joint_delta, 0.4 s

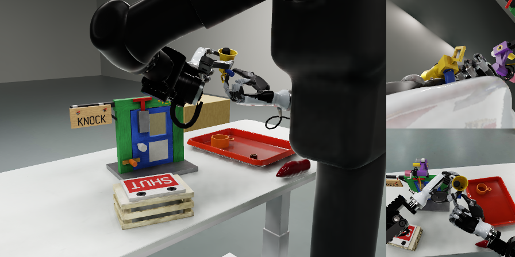R joints -1 -17 45 101 34 12 -12, 341 -33 296, 78 19 60, 25 78 -57, 13, tips -29 109 192, -38 155 214, -42 112 160, -63 117 152, -84 123 145. L joints -51 28 -5 -93 45 29 -28, 357 -38 331, -25 -96 10, 93 -21 31, 37, tips 22 115 189, 23 188 198, 32 129 148, 54 134 141, 75 138 136. Camera -334 658 391, 74 -62 -25, -64 -77 0

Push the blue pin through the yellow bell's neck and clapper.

R500505501508506490508487t500500500i500500500 L500500500500500500500463t500500500i500500500
